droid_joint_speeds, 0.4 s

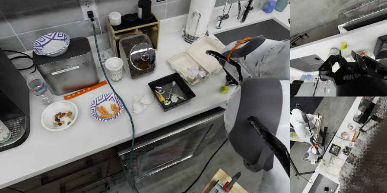R joints -40 12 -24 -126 37 155 -55, 287 -570 99, 31 -26 -91, 65 76 0, 47. Camera 166 107 758, 42 -41 -81, -69 -72 0

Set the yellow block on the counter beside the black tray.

[-0.05, 0.21, 0.11, 0.07, 0.25, 0.13, -0.12, 0.41]
